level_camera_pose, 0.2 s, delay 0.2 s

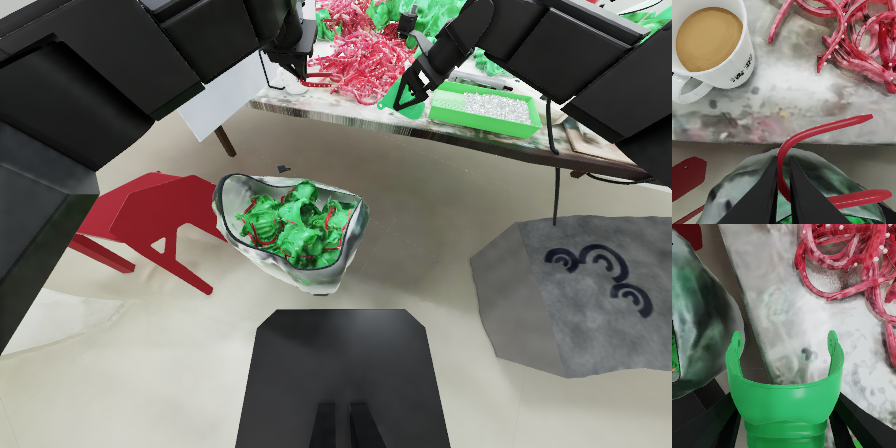R 163 234 480, -39 88 28, 58 0 81, 60. L -78 205 529, 13 89 44, 97 -2 -24, 8. Base. Camera 290, 1 86 51, 100 -1 0
R541559370461588528558500581060 L480551382513589544597498476008 B500500500

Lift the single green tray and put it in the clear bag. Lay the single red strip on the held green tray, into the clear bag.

R532558362458586529558501581019 L478550373518589542595495469000
